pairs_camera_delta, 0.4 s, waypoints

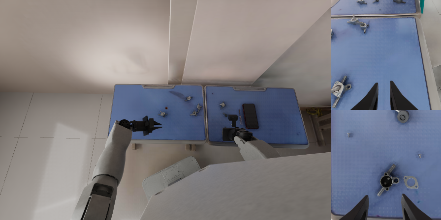R 352 128 938, 0 -1 100, 100 0 0, 41. L -33 92 941, 89 4 46, 9 96 -26, 14. Base. Head -26 70. Camera 975, 0 -34 -94

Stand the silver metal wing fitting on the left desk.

R: position x=+6 y=+9 z=+13 rotation rx=-1.0 ry=-0.2 rz=-1.6 grip=+1 | L: position x=+0 y=+0 z=+0 rotation rx=-0.2 ry=-0.1 rz=-0.2 grip=+1 | base forward=-1 left=+0 turn_left=+0.0
